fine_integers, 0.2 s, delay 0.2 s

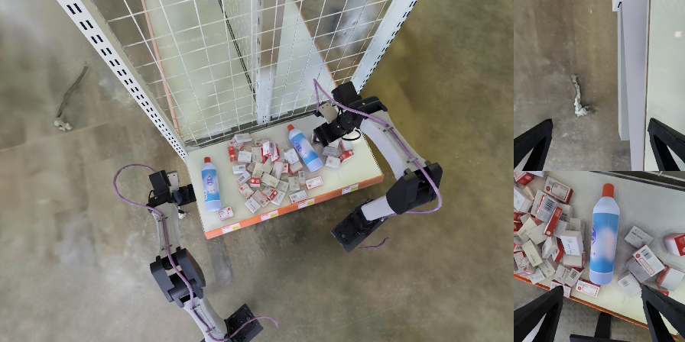R 318 -366 198, 25 15 -96, -6 -98 -17, 74. L 508 175 32, 27 -13 -95, -38 -93 2, 89. Camera 145 73 1075, 23 -18 -95, -62 -79 0
31751,-36635,19843,-29542,1223,-3697,7449,50829,17457,3173,29776,-5805,4527,8856

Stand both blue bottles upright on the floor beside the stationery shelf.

32911,-36782,14691,-28745,1939,-2513,7450,47777,11477,9948,29736,-6658,3878,8926
